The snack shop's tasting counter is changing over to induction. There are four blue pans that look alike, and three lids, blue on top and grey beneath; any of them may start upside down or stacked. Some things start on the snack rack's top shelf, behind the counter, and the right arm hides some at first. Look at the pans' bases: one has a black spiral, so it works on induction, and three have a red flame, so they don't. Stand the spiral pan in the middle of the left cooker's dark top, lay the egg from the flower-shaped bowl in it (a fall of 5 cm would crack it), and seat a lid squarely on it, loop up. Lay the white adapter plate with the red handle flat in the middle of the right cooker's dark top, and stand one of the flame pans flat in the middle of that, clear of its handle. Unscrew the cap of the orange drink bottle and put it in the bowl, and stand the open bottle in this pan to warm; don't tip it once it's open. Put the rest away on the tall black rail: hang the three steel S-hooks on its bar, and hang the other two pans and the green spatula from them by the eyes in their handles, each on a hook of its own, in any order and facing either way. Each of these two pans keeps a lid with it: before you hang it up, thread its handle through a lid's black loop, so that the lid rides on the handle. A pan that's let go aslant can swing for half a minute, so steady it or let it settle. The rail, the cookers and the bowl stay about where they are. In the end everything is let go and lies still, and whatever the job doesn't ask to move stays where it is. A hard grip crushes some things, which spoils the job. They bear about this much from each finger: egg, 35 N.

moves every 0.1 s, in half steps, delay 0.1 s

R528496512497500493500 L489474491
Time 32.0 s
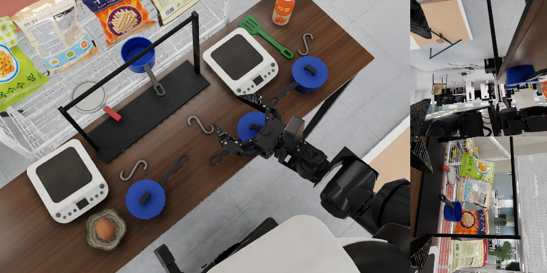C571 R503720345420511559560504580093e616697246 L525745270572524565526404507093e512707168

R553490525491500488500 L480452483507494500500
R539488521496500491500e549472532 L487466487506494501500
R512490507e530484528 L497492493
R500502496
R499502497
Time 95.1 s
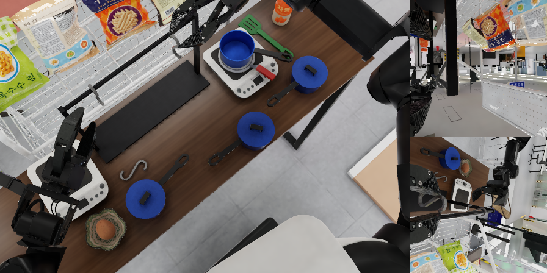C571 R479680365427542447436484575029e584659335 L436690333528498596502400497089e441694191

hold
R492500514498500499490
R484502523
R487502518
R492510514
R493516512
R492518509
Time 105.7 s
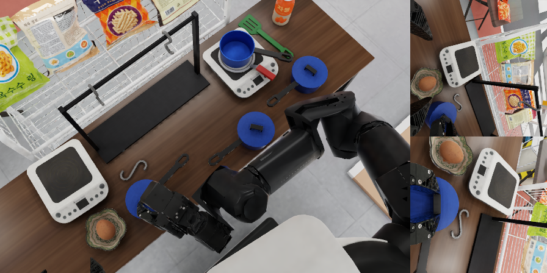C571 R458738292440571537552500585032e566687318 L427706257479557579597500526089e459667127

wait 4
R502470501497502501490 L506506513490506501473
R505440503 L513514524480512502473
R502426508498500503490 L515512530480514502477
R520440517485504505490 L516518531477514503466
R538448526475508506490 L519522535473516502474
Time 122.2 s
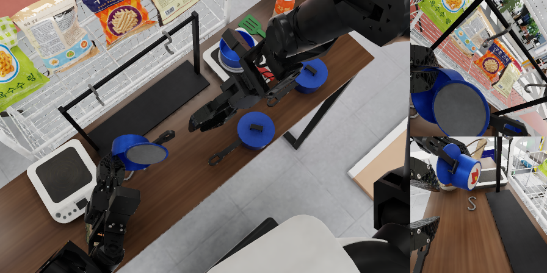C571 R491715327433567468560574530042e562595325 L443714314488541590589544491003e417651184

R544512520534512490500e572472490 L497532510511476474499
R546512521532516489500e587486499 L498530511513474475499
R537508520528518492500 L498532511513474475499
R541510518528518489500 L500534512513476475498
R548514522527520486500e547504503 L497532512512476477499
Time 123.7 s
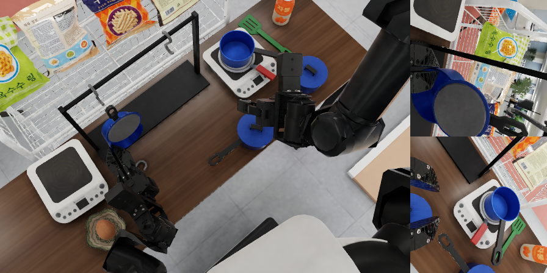C571 R526726350478582553598521508042e580606332 L438733323448529580576474559003e434686200

R533514520503536490500
R531514521502536492500e497558517
R533514520500536493500e510558515
R537514520497538493500
R530510520497538493500
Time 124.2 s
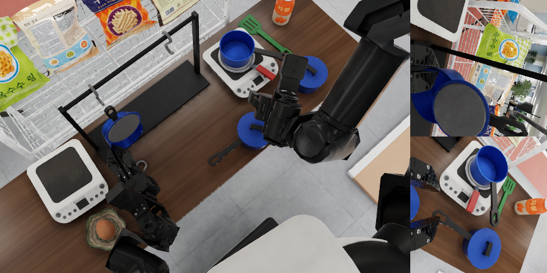C571 R536729355505582557596511475042e579620337 L438733323447529580575473560003e435687200

R529510522499540495500
R529510522498540496500e513548506
R531512519496538495500e520548505
R522510513497524498500
R514506511498520499500
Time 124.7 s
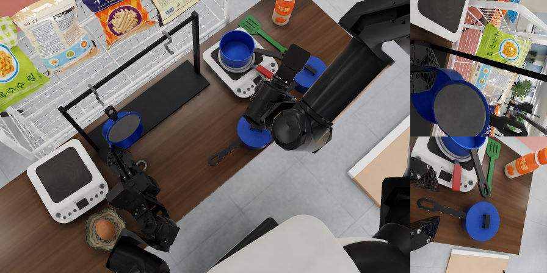C571 R544732360528582549583505445042e580630338 L438733323447529580575473560003e435687200

R522506511498524496500
R521506512498524496500
R509502508499514497500e510522499
R508502507500510500500e512522500
R517508506498514499500
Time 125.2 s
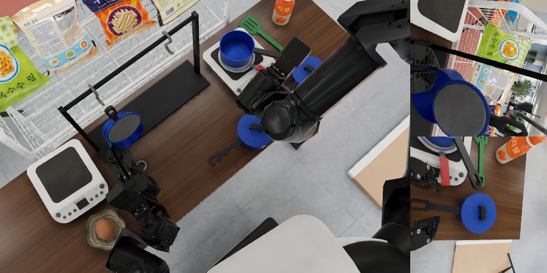C571 R547733362537582543573503432042e580634339 L438733323447529580575473560003e435687200

R514504508499516497500
R512504507498516496500
R512504507497514498500
R509502505498510499500
R506502501
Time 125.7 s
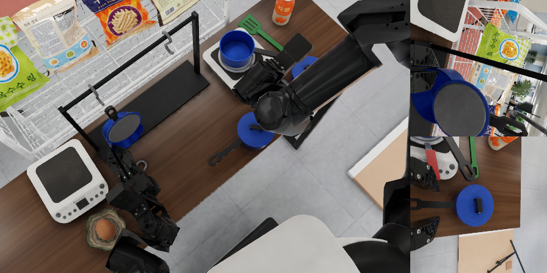C571 R550734364543582536564500424042e580636339 L438733323447529580575473560003e435687200

hold
hold
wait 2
L492500505500504500499
L484502511500506500499
L477502514
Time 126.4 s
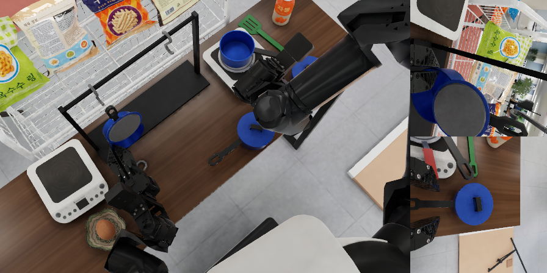C571 R550734364544582536563500423042e580637339 L437734324449529581576472558003e435687200

L480498518499502502499
L486498520
L488496516
L493498515
L493500515
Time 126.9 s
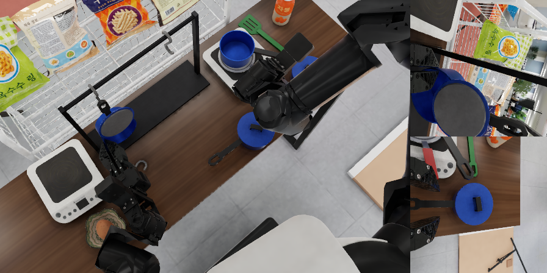C571 R550734364544582536563500423042e580637339 L433734328450529581577473557003e434685201

L492500514
L492502514
L496500511
L499498506
L501498503
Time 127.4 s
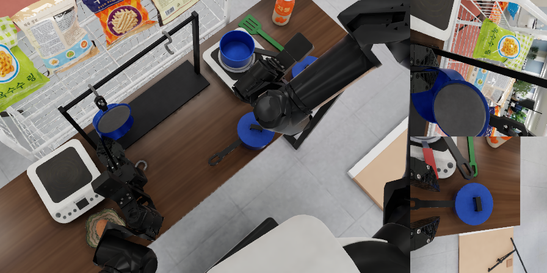C571 R550734364544582536563499423042e580637339 L431735330450529581577473557003e434685203

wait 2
L501504503
L501510503
L502510501
L505514499
L504514500
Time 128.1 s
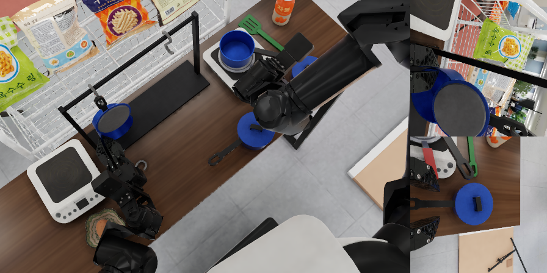C571 R550734364544582536563499423042e580637339 L430736330450529581577473557003e435686203

L504512500
L503506499
L505504499
L505504499500502500514
L504504498500502500512
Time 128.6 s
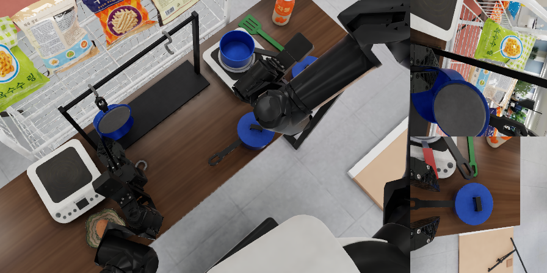C571 R551734364544582536563499423042e580637339 L431737331450529582577473557003e436687204

L501502498500500500509
L499504497
L501504498
L501504498
hold
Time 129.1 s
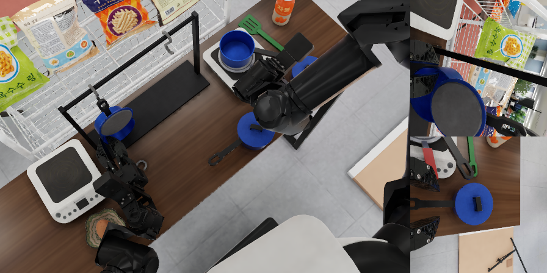C571 R551734364544582536563499423042e580637339 L431737331450529582578473557013e436687204

hold
hold
hold
hold
hold
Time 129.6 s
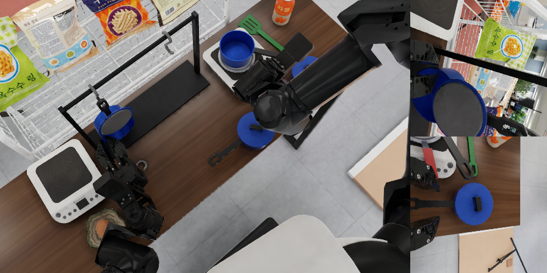C571 R551734364544582536563499423042e580637339 L431738330450529582578473557013e436687203

hold
hold
hold
hold
hold
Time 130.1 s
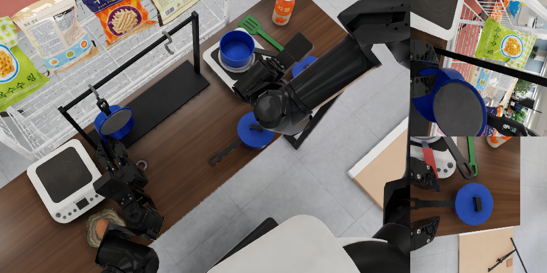C571 R551734364544582536563499423042e580637339 L431738330450529582578473557013e436687203

hold
hold
hold
hold
hold
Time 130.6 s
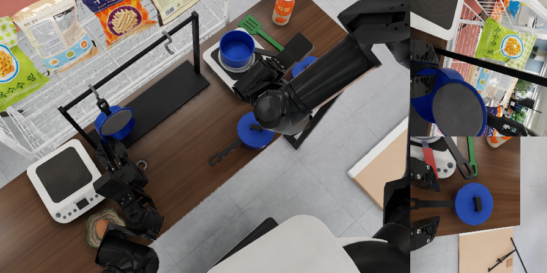C571 R551734364544582536563499423042e580637339 L431738330450529582578473557013e436687203

hold
hold
hold
hold
hold
hold
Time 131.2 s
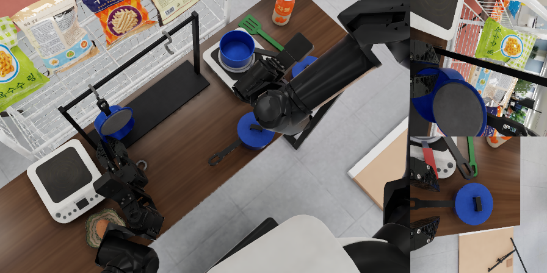C571 R551734364544582536563499423042e580637339 L431738330450529582578473557013e436687203

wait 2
R508514507 L510494483
R513524513 L520488467
R514526511 L521490466
R506514506 L511494481
R504512505 L509496485
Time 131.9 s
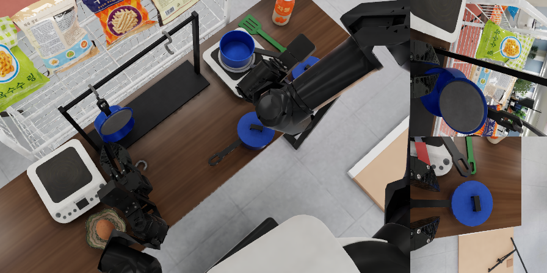C571 R553738365545582535563499422042e582639339 L434736325450529582578473557013e435686200

R504514509 L509494482
R506514509e511520497 L510496480
R504512505e511518497 L508496484
R506512501 L508496486
R502510504 L507496488
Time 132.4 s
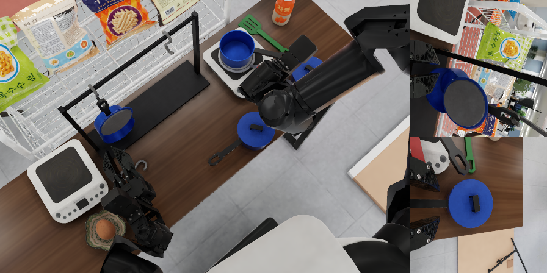C571 R555741367545582535563499422042e584642338 L436735322450529582578473557013e434686197

R503510507 L507496488
R501508505 L506496487
R501504503502500501460 L502498492
R499502502502500501460
R498500499500498500467
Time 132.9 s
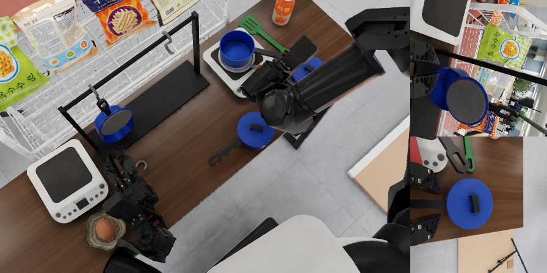C571 R556743368544582536563500422024e584643338 L438734319450529582578473557013e433685195

R497500501500498500486
R497500501500498500487
R497500501500500500487
R497500501500500500487
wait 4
R502472497 L495488474496506502500
R504444493 L491476445492510502500
R505430496 L484468437489510503500
R507456497 L493476465493508503500
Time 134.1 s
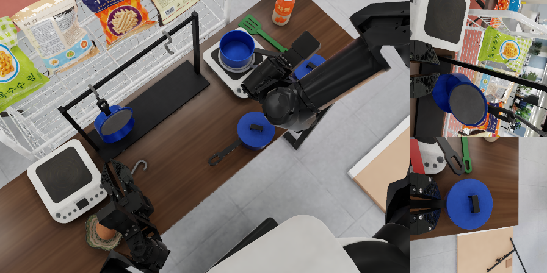C571 R556736367545582535563499422014e586639338 L437731312453532583580476555013e429680188

R507456497 L493476465493508503500
R510442492 L493474446489512503500
R505430496502498501490 L484468437488512504500
R504456498e508456495 L489478463493506503500
R503466495503490502490e511458493 L492478463495506501500
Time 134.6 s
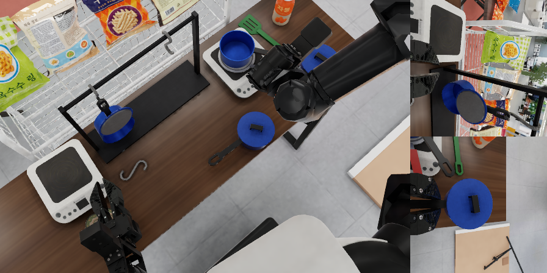C571 R557722366544582536563500423014e590629337 L434725299460538583585483549013e424668173

R500458493503480502490 L494474448491512504500
R501452491503478502490 L484468437490512505500
R502470492502486501490 L489478463493506503500
R501482491502486501490 L489478463493506503500
R500484493503480502490e515466486 L492472448492512502500
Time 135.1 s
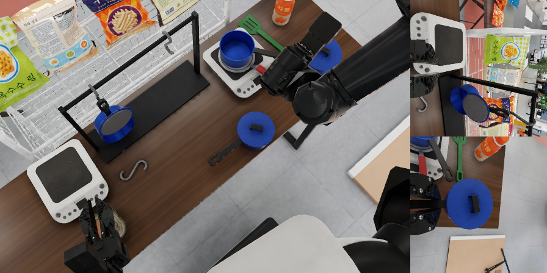C571 R557713364537582544574502433014e596619334 L433720287466543583590488543013e424656159

R498482492503476502490e519460484 L483468436489510503500
R499484495503484499490 L488476462493506503500
R500486496503484502490 L490474466495506504500
R497484493503478502490 L492472448491510504500
R500482488503476502490 L482464438490512505500
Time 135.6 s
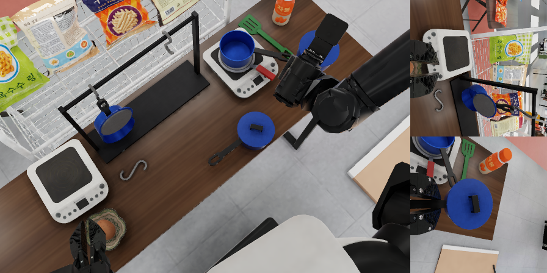C571 R556709363528580553585505448014e600613331 L431715274472550582593493536013e430645144

R500488493503486502490 L487474464495506504500
R501488494502486501490e516474482 L485474463495504504500
R497482493503478502490e525464473 L492472448491512504500
R498476492504476500490 L479464438490510505500
R501488494502486501490 L487476464493506503500
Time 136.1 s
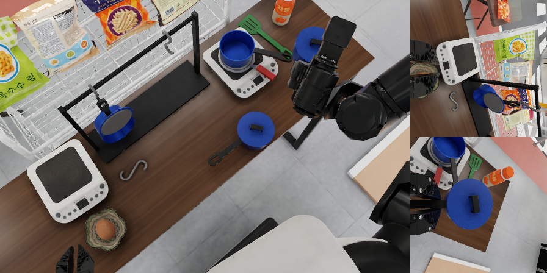C571 R555705361516579559593508465014e607605325 L429708260479556580596498527013e442634131

R499480495503480502490 L492488490e516502489
R495472490505466503490 L499496502e505510496
R497462486505462503490e552436417 L499496502
R499462486505464503490e549436403
R497458489504464505490
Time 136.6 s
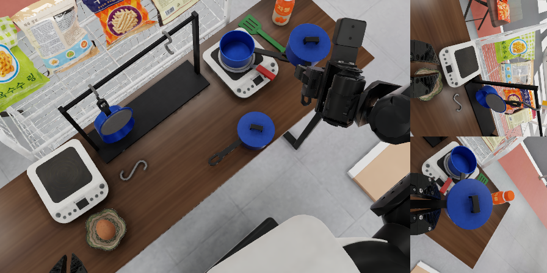C571 R554699359497577563599510492014e616593310 L427706257479557579597500525013e447632127

R499456486502464504490
R500452488501466505490
R498452487501466505490
R498448492501466505490e522482394
R497446489500464504490e522494406
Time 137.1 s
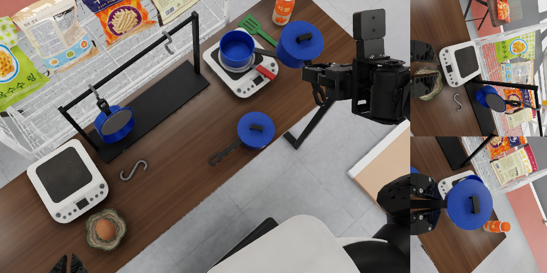C571 R552689353471577557595515527014e621578282 L427706257479557579597500525013e447632127

R496438491499466506490
R497432489496466507490
R494428487492468505490
R493426489489472503490
R493444496493482503490
